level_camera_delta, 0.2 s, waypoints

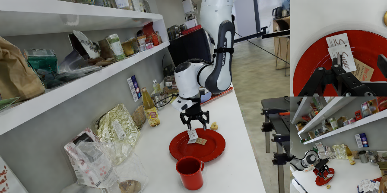R 128 466 724, 2 98 18, 93 5 -37, 60. Camera 525, -10 29 95, 95 31 0

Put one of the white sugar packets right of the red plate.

R486499495502482495501
